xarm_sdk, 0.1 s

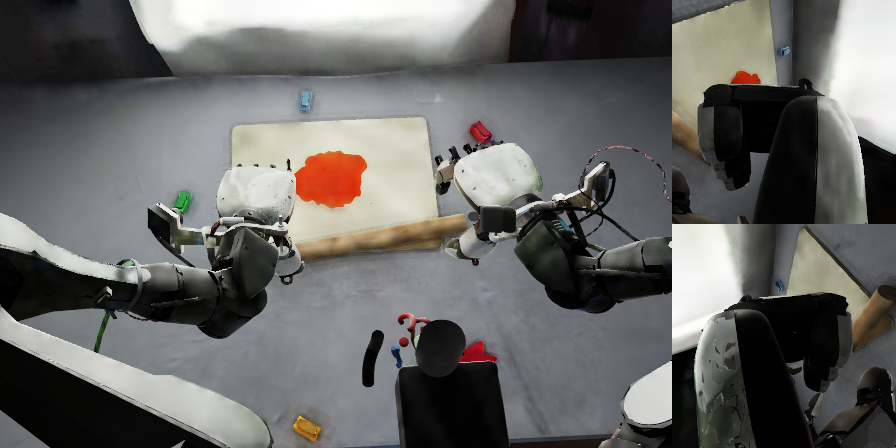R 364 -93 95, 9 74 -67, -97 -9 -22, 62, tips 41 116 71, 43 29 79, 27 74 5, 42 71 -8, 54 69 -23. L 357 128 78, 8 -17 -98, 100 7 6, 59, tips 1 -110 82, -1 -25 83, 20 -69 19, 39 -66 14, 58 -65 9. Camera -102 93 1013, 45 -3 -89, -7 -100 0
right.set_servo_cartesian([364.4, -92.7, 94.6, -161.7, 45.2, -71.7])
right.set_gripper_position(563)
right.move_thumb(41.3, 115.9, 71.1)
right.move_index(42.6, 28.5, 78.8)
right.move_middle(26.9, 73.9, 4.9)
right.move_ring(41.9, 71.2, -8.3)
right.move_little(54.3, 69.2, -23.3)
left.set_servo_cartesian([356.8, 127.8, 78.0, 176.2, 10.0, 93.5])
left.set_gripper_position(515)
left.move_thumb(0.8, -110.2, 81.6)
left.move_index(-1.4, -25.2, 83.0)
left.move_middle(19.8, -68.9, 18.8)
left.move_ring(38.9, -66.5, 14.4)
left.move_little(58.0, -64.6, 8.7)

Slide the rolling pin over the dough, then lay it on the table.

right.set_servo_cartesian([372.1, -81.6, 89.9, -168.0, 44.6, -75.6])
right.set_gripper_position(570)
left.set_servo_cartesian([351.9, 106.6, 61.4, 180.1, 11.9, 97.3])
left.set_gripper_position(530)
